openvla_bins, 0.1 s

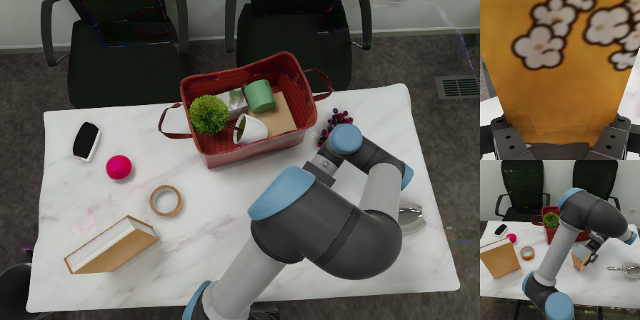R 135 162 1022, -58 81 -1, -80 -57 17, 63. Camera 1104, 1 -28 -96

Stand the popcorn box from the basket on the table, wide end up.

128 129 130 128 128 128 189
